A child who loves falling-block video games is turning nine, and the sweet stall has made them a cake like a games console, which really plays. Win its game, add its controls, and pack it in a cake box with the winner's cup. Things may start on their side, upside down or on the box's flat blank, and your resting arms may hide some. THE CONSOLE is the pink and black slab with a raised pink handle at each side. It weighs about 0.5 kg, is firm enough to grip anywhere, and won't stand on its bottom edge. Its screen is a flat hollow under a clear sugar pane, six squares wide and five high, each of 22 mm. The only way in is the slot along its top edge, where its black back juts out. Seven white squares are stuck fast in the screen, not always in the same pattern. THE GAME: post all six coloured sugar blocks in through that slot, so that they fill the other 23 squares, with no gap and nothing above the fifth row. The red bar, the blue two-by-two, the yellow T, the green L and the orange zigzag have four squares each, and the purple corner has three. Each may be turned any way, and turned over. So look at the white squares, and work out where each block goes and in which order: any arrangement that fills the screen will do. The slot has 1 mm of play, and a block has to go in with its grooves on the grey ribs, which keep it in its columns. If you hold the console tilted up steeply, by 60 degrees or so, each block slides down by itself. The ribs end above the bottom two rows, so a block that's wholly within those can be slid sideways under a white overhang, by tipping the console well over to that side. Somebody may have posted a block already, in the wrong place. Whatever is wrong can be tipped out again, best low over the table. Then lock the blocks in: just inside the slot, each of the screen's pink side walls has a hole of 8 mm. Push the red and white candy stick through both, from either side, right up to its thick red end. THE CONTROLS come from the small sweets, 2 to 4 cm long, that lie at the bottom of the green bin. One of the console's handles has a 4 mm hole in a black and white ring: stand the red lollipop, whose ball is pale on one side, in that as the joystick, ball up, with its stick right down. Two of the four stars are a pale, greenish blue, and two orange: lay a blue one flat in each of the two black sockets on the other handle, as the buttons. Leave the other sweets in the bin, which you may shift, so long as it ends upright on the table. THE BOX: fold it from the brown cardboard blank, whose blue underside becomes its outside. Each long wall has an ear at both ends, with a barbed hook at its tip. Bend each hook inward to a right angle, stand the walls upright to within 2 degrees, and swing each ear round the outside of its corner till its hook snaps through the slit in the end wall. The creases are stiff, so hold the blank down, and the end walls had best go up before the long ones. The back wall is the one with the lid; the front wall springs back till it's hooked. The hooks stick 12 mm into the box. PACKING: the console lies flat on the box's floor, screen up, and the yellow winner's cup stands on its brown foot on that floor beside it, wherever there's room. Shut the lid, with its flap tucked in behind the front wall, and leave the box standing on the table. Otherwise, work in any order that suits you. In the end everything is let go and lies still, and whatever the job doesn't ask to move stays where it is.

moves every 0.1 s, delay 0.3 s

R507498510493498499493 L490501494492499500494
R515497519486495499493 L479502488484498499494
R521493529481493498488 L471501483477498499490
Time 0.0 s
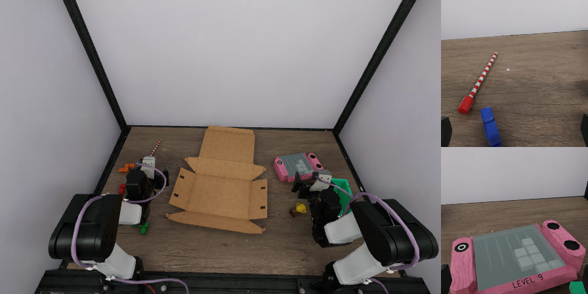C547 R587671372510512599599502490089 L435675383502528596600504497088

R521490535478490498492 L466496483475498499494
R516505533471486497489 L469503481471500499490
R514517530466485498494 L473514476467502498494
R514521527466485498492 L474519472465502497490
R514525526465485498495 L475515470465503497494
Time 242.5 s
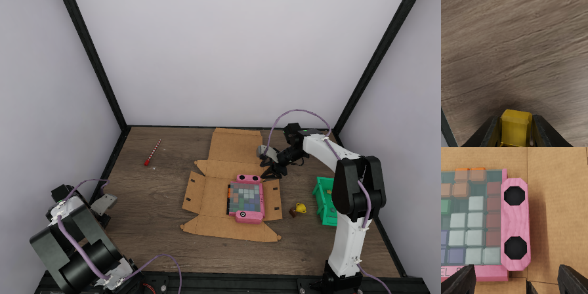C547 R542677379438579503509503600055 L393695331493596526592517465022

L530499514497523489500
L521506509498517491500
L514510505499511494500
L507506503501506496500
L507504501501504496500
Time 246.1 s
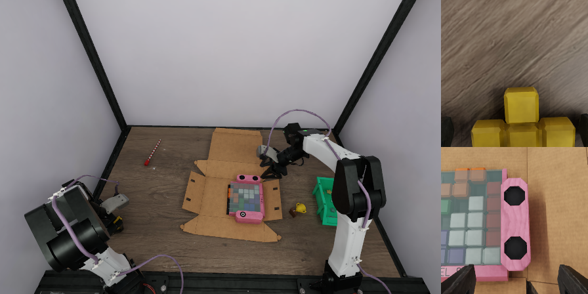C547 R542677379438579503509503600055 L401699334513598518577502437085

L504499497
L504498497
L503498497
L503498497
L503498497
L504498498
L504499498
L503498498
L502499498
L502499498
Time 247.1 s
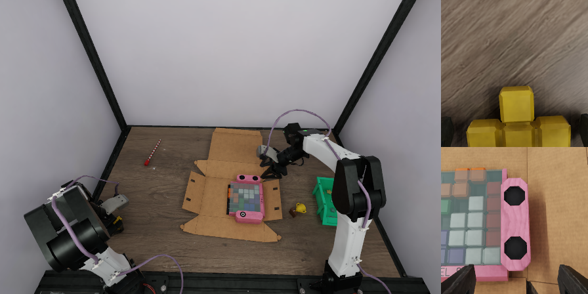C547 R542677379438579503509503600055 L401699333514597518577501436085

L502499499
L502499499
L501498496500500499495
L500497494500500499495
L500497494500500499490
L501497495500501499490
L503497497500501499490
L503497498501501499490
L502497499501500499490
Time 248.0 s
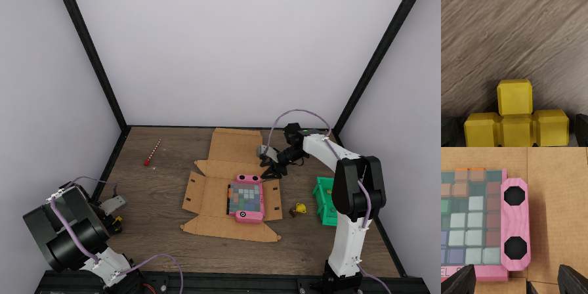C547 R542677379438579503509503600055 L401699332515597518577500437076

L502497499501500500490
L502497499500500500490
L502497499500500500495
L502497499500500500495
L504483500500501500495
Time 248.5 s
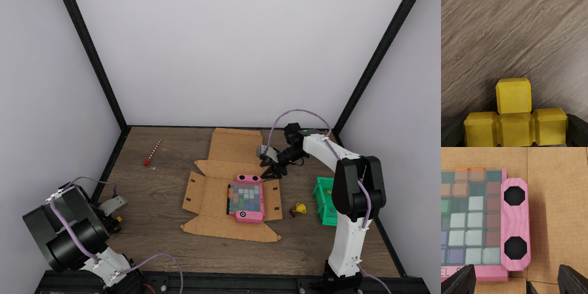C547 R542677379438579503509503600055 L401699332515597518577500436064

L505468501501502500505
L517462506501506500500
L525460513502510501500
L535466514502513500500
L542478513501514498500
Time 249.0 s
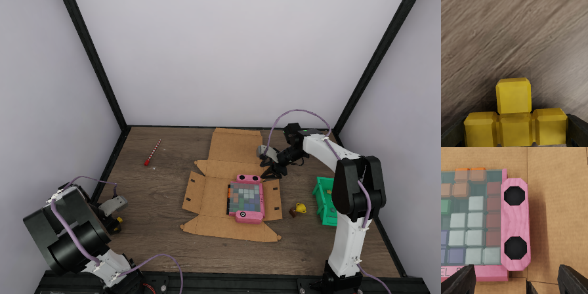C547 R542677379438579503509503600055 L402696331516597517577499436064

L543485513501514498500
L544490516502514498500
L534492514502510499500
L533493513502509499500
L535494513502509499500
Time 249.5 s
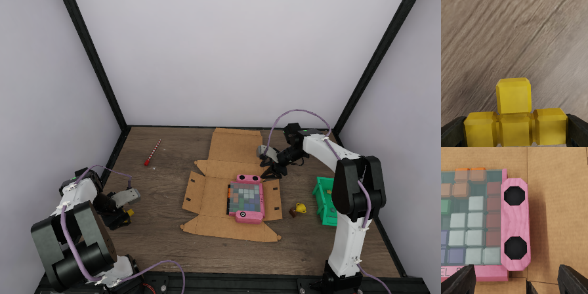C547 R542677379438579503509503600055 L416688335519597515562500421064

L542495516503512499500
L534495514503509499500
L533495516504508499500
L534495517504508499500
L541495521504511499500
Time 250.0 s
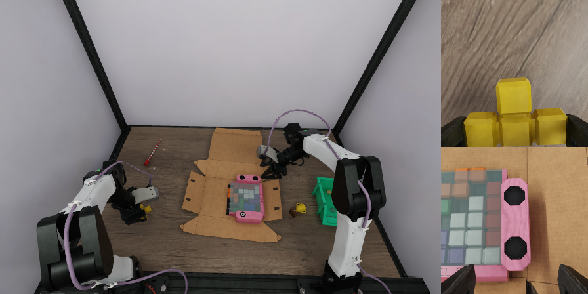C547 R542677379438579503509503600055 L431687338523597511545500411064

L534494520504509499500
L533494523505507499500
L535493525506507499500
L543492527506509499500
L537493525506507499500
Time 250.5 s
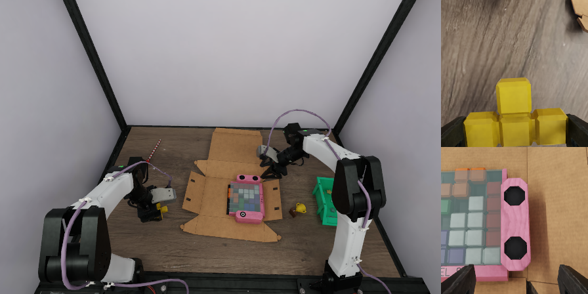C547 R542677379438579503509503600055 L444687340525597506530498405064

L536493525506506498500
L538493524505506498500
L545492525505507498500
L540493523505506498500
L539493522506505498500
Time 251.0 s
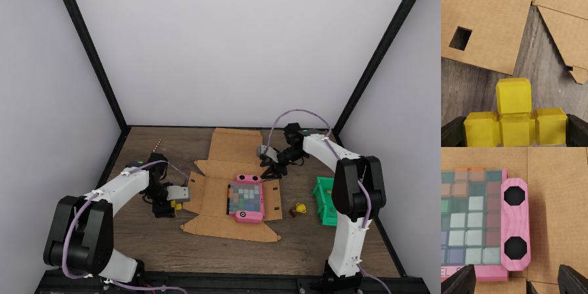C547 R542677379438579503509503600055 L457687343526596504517500401064

L541493521506505498500
L548493523506506498500
L541493521506505498500
L540494521505504499500
L541494521505504499500
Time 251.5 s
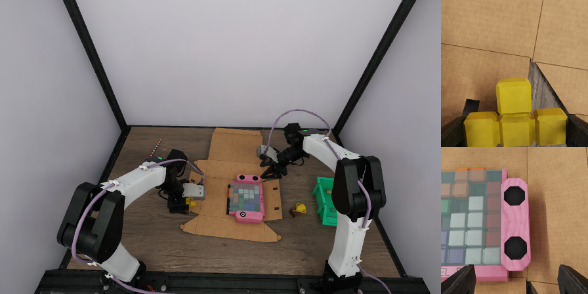C547 R542677379438579503509503600055 L471687346527596502505500400064

L548494523505505499500
L540495518505504499500
L529506515504502499500
L518514514504499500500
L515520515504499500500
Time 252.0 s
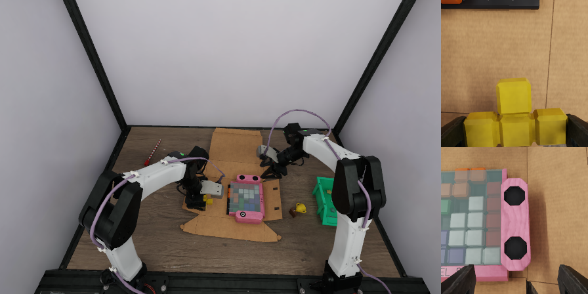C547 R542677379438579503509503600055 L487687349528596500494502400064

L513517514504499500500
L515513511503499501500
L516510509502498501500
L516509508501498502500
L515505510502498501500
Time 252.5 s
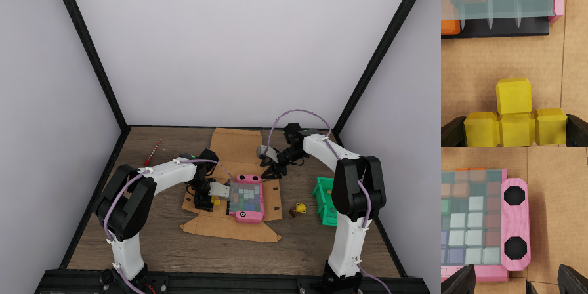C547 R542677379438579503509503600055 L492692351528596499491501400064

L515500513503498501500
L516498514503498501500
L516499513503498501500
L515501509501498502500
L512501507501498502500
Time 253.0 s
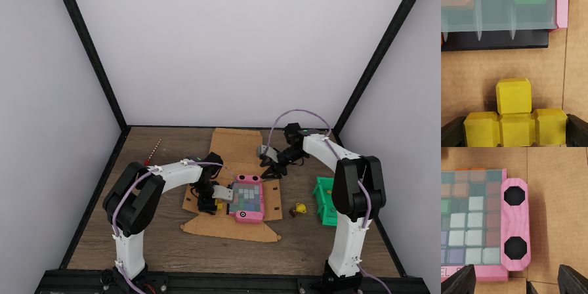C547 R542677379438579503509503600055 L495696350526597496491498400064

L510499507
L508498508502498501500
L506498508502498501500
L505497508502498501500
L505497508502498501500
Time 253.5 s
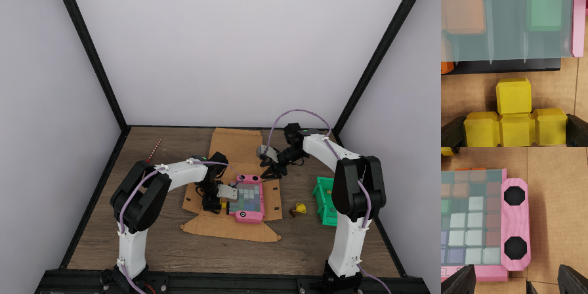C547 R542677379438579503509503600055 L499697351525597496491498400064

L505497507502498501500
L505497508503499501500
L505497508503499501500
L505498508503499501500
L506498508503499501500
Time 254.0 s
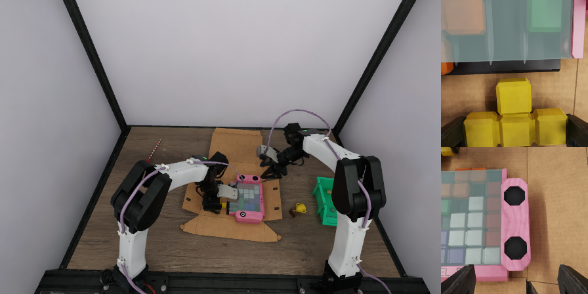C547 R542677379438579503509503600055 L499697351525597495492497400064

L506497508
L506497508
L506497508
L506498507
L506498507
L505498506
L503498505
L503498506
L503498506
L503498506
L503499505
L503499506
L503499505
L503499504
L502499503
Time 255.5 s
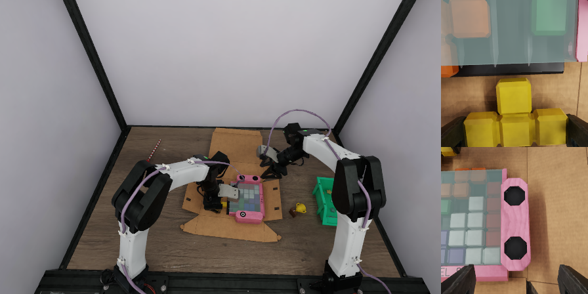C547 R542677379438579503509503600055 L499697351524597496492498400064

L502499503
L502499502
L502499502
L502499502
L502499502
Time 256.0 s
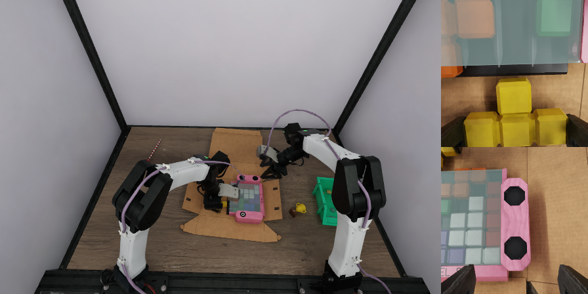C547 R542677379438579503509503600055 L500696352524597497492499400064

L502500501
hold
L505501499500501500500
L508502498500502500500
L511502498
L513501499
L511499501
L510500501
L509500500
L510500500
L510500500
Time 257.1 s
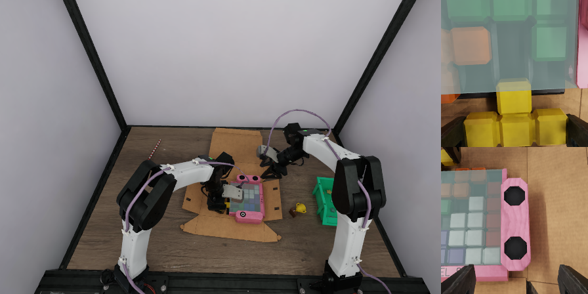C547 R542677379438579503509503600055 L503697351524597496490499401064

L507500500
L504500501
hold
hold
hold
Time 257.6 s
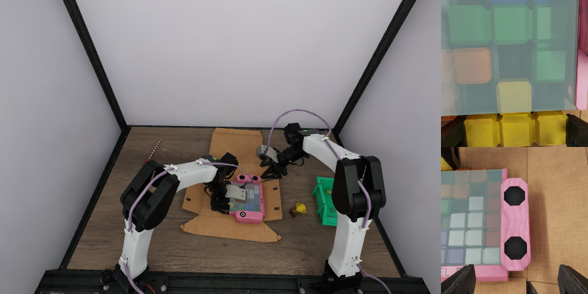C547 R542677379438579503509503600055 L506697351524597496490499400064

hold
hold
hold
hold
hold
L501500501501500499514
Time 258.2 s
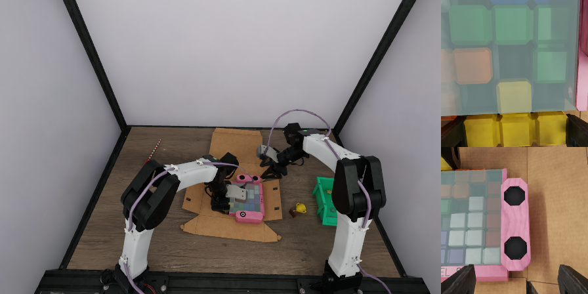C547 R542677379438579503509503600055 L506697351523597496491498400064

L501500501501500499513
L501500500501500499510
hold
hold
hold
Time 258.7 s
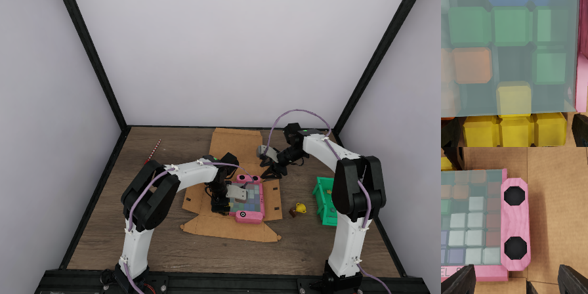C547 R542677379438579503509503600055 L506697351523597496491498400076

L491498503501499499500
L481497504500497500500
L472495503500497500500
L466492502500496500500
L470495502501497499500
L476500500
L486502499501501499495
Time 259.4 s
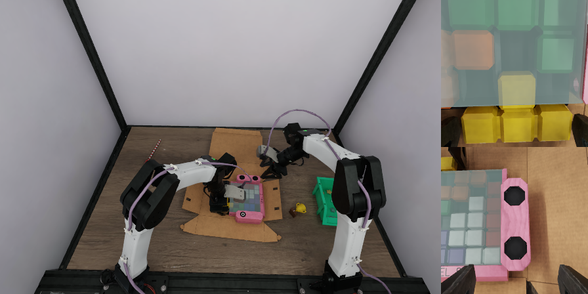C547 R542677379438579503509503600055 L503698352523597496493498400076

L491501498501502499495
L493499498501501499490
L493499498501501499490
L493499497500501499490
L493498495499501500490
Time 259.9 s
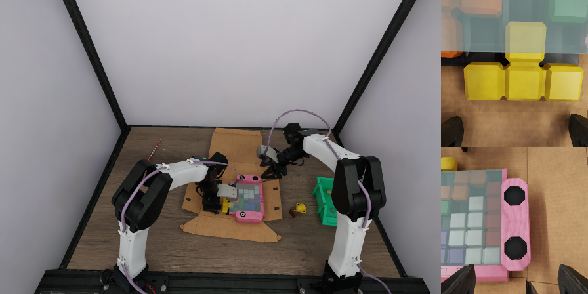C547 R542677379438579503509503600055 L498698353523597498496499400071

L492498494499501500490
L492498494499501500490
L492498494499501500490
L492498494499501500490
L492498494499501500490
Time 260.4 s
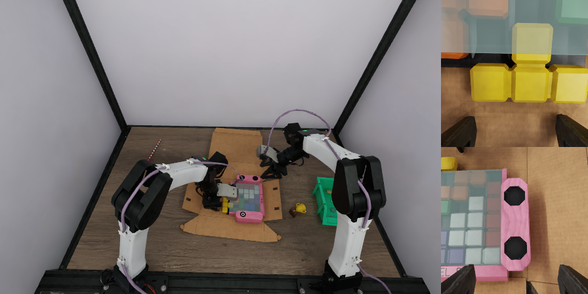C547 R542677379438579503509503600055 L498698353524597499497500400052

L493498494499501500490
L495498496499501500490
L497498498499501500490
L497498498499501500490
L497498498499501500490
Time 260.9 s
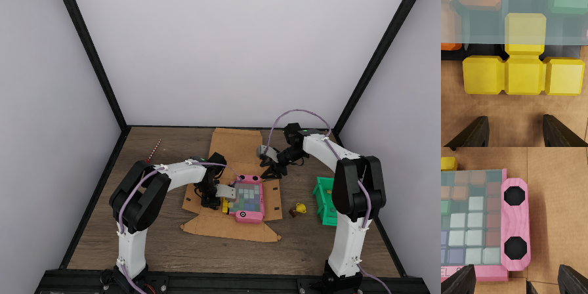C547 R542677379438579503509503600055 L497698353524597499496500400035

L497498498499501500490
L497498497499500500490
L497498497499500500491
L497498498499500500493
L498498498499500500494
